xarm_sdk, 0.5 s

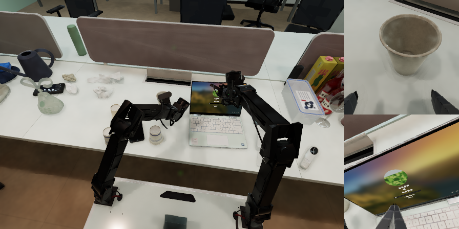R 512 -171 192, 73 12 -67, -18 -91 -37, 0. L 490 124 54, 71 42 -56, 53 -85 4, 87. Camera -195 -12 810, 65 9 -76, 14 -99 0
right.set_servo_cartesian([512.2, -170.9, 192.3, -151.2, -40.4, -30.9])
right.set_gripper_position(0)
left.set_servo_cartesian([489.8, 124.4, 54.2, 176.3, -55.9, 35.0])
left.set_gripper_position(839)

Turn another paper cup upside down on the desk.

right.set_servo_cartesian([512.2, -170.9, 192.3, -151.3, -40.3, -30.8])
left.set_servo_cartesian([500.6, 111.5, 73.8, 180.9, -67.8, 30.1])
left.set_gripper_position(846)
